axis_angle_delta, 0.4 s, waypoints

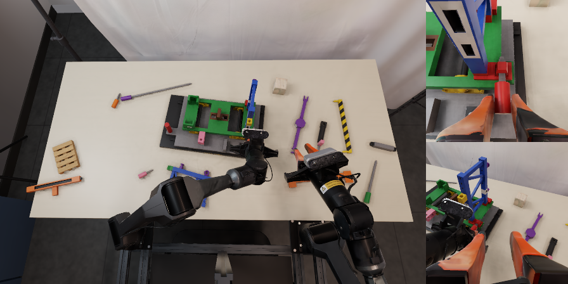R 219 -229 290, 83 24 -50, 29 -96 3, 30. L 317 -118 79, 66 -7 -75, -11 -99 0, 17. Camera 2 -3 980, 33 3 -94, 2 -100 -3

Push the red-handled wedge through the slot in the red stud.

right position: 0.0 0.0 0.0; gripper: 3.0
left position: 1.7 -0.3 0.0; rotation: -0.03 -0.73 -0.68 1.4; gripper: 0.0
